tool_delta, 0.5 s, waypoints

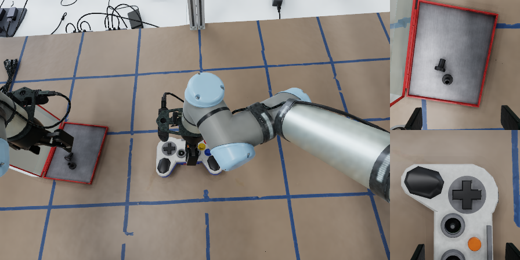R -63 752 290, -19 98 -1, -3 0 100, 88. L -425 672 256, 0 100 0, 100 0 4, 87. Camera 823, -5 91 42, 100 6 0

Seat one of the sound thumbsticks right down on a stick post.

R500500501 L499480591500500501501
